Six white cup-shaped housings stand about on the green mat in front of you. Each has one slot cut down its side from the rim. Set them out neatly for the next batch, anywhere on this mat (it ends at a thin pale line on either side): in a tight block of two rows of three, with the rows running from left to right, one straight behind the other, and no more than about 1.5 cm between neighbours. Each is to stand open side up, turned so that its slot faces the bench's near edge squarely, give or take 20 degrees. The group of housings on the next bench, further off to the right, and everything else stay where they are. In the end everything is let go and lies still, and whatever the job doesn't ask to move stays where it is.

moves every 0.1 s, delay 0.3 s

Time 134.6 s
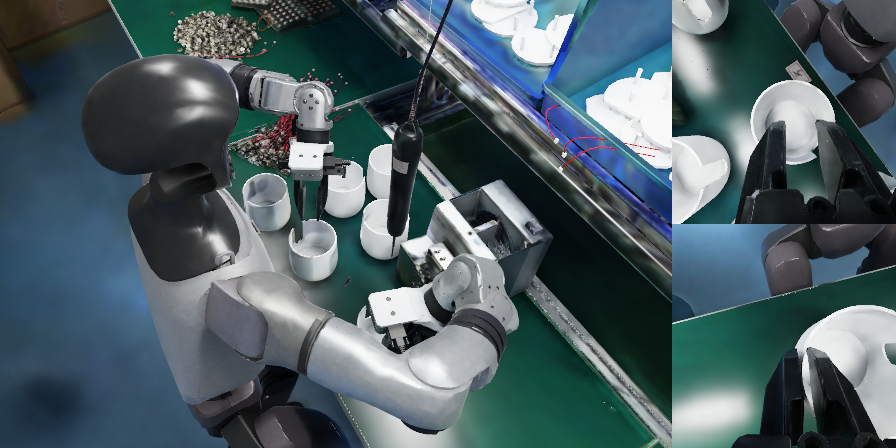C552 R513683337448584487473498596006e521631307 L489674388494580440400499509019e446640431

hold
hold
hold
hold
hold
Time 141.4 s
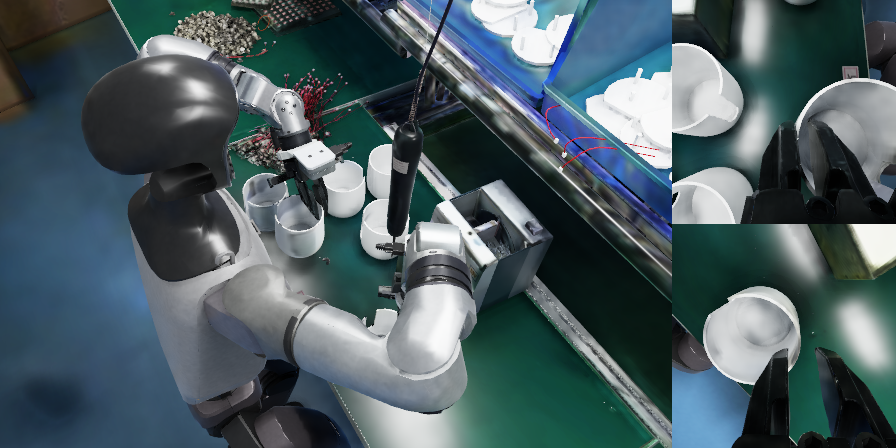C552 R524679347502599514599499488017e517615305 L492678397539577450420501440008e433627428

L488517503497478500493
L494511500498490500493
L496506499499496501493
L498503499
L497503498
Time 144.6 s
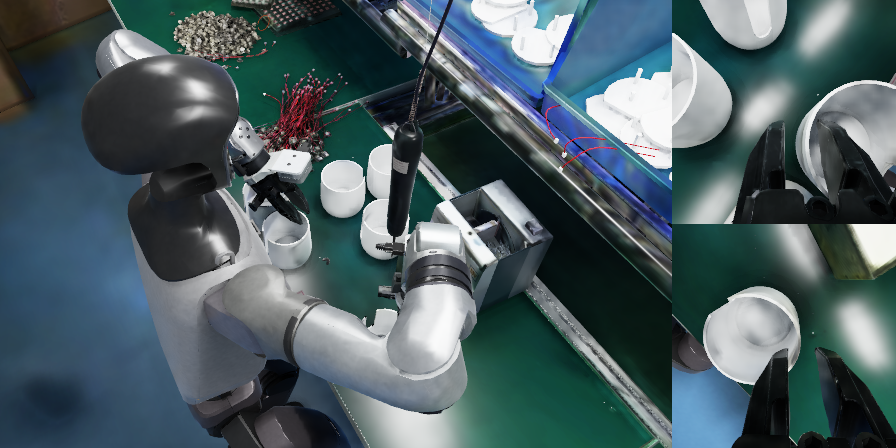C552 R524679347502599514599499488017e517615305 L485686402558577472457500410020e424622423

L523479496498515498500
L539483498497520496500
L549487500496523495500
L559494505497521495500
L565498512499516495500
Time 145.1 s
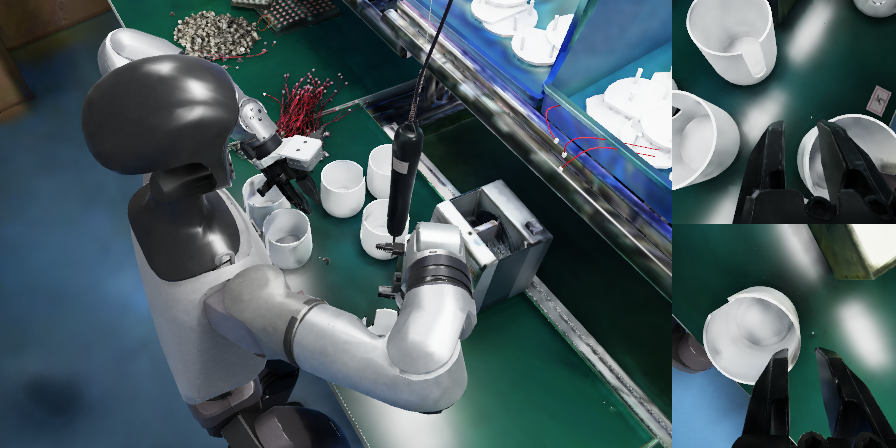C552 R524679347502599514599499488017e517615305 L493677399553574458440498420020e430625425

L564501513500511496500e559531501
L561502514501508496500e556526492
L548498513501504496500
L537495513501501496500
L521492509500500496500
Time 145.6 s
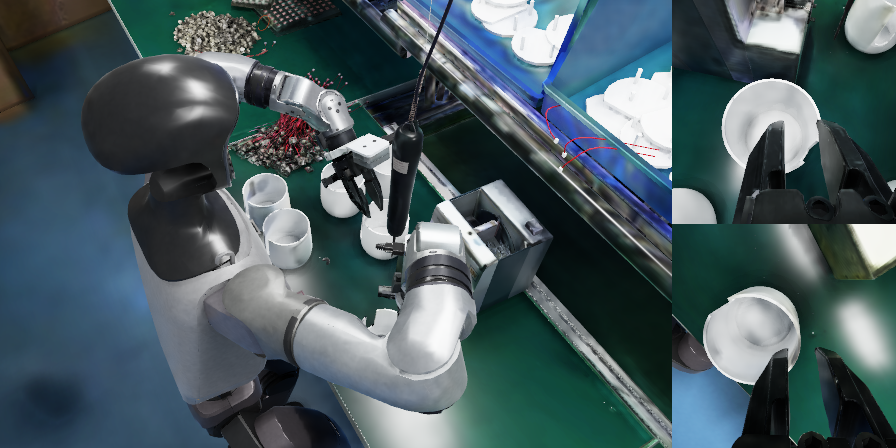C552 R524679347502599514599499488017e517615305 L519680398540568439419495441020e453638430

L511492505
L505491502
L505491499
L505491499
L504492499
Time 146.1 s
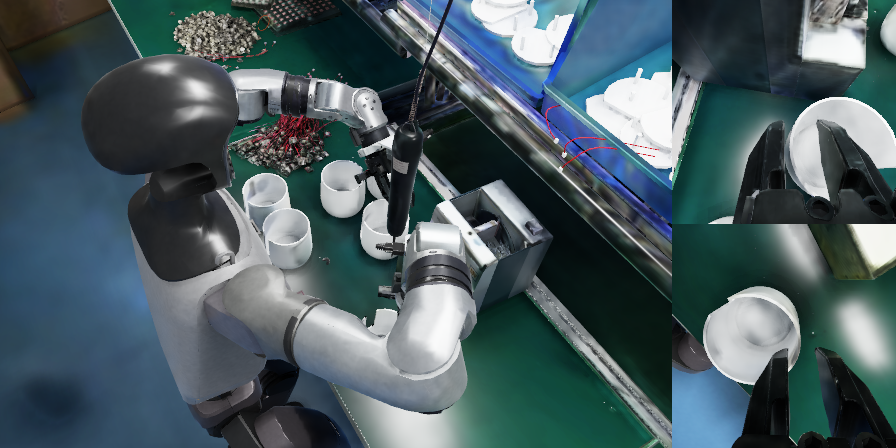C552 R524679347502599514599499488017e517615305 L527681401541568439419497442020e463642428

L503494499
L502496499
L501498500
hold
hold
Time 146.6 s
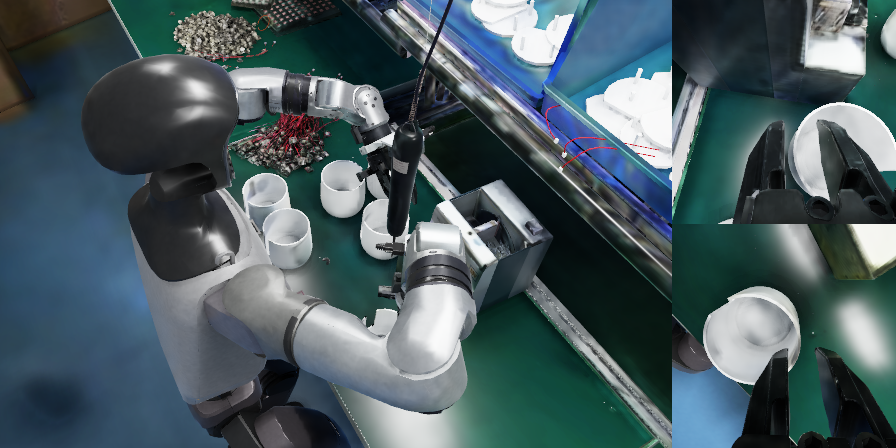C552 R524679347502599514599499488017e517615305 L528679401542567439418499442020e463641427

hold
L500505499
L500511499
L500520500
L499525501
L499523502
L499518501
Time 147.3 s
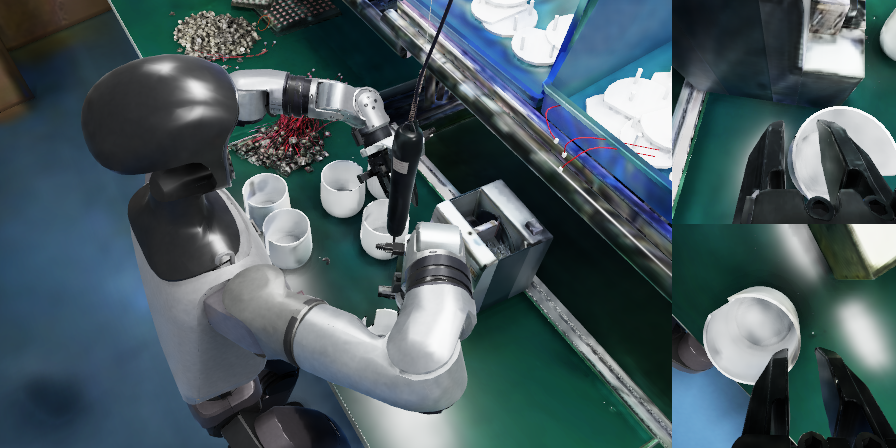C552 R524679347502599514599499488017e517615305 L529681400542566438418499443020e463643427

L498512501501500502480
L498508501501500502480
L497506501501500502492
L497506501501500502492
L492499501501497502492
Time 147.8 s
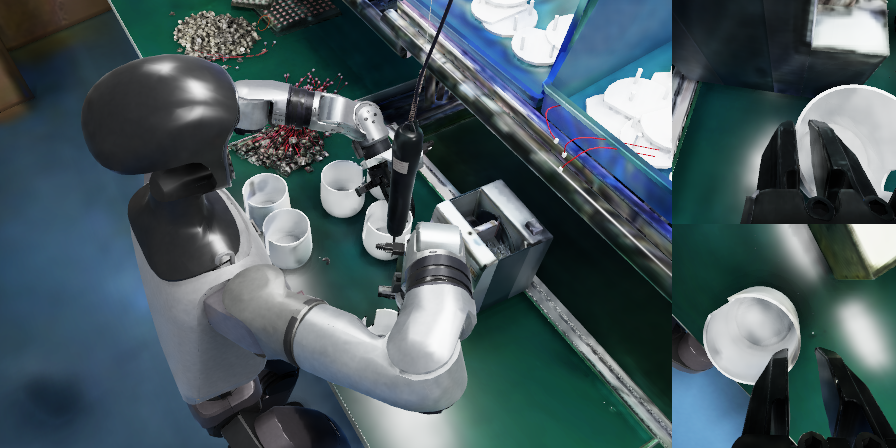C552 R524679347502599514599499488017e517615305 L529686401543566439418499442009e463645427

L486493502501495502492
L476482500500487502492
L470472496498481500492
L468474488498479500492
L470481480498479501492
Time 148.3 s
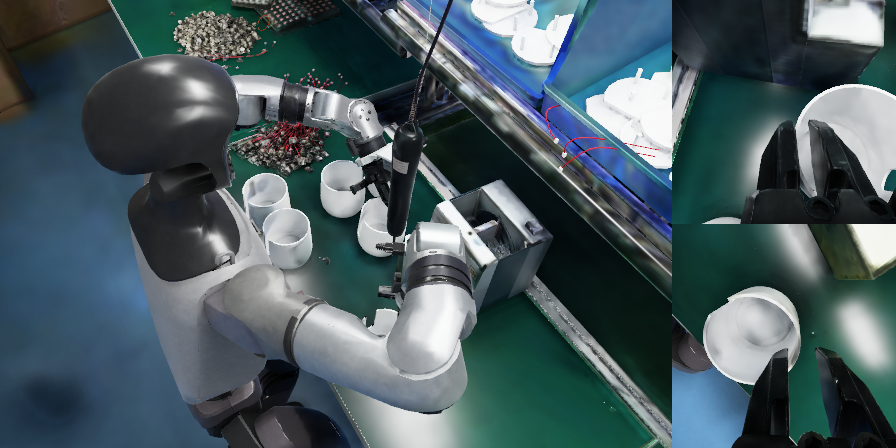C552 R524679347502599514599499488017e517615305 L525684403546569444423500436009e458643428

L480497476498482501492e483505501
L487510476498484501492e494515499
L496516482499488500492
L501516489500491500492
L501512494500495501492
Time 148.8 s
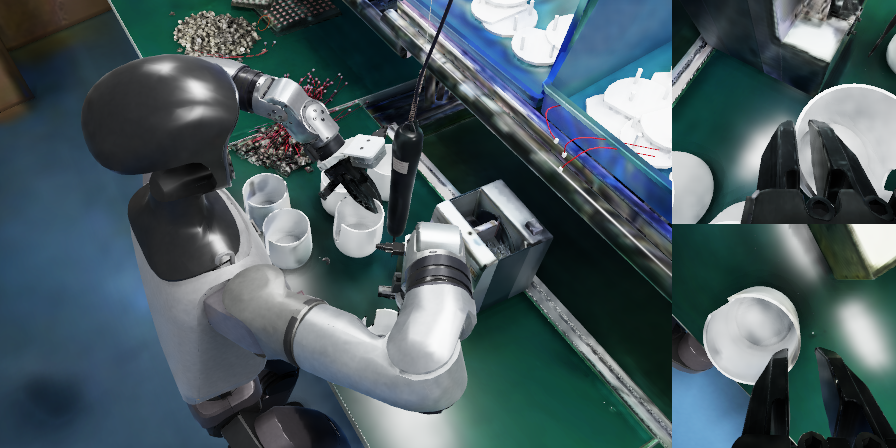C552 R524679347502599514599499488017e517615305 L514679396562568460446499416009e447640431

L499508497
L497504500
L497504499
L497504499
L497503499
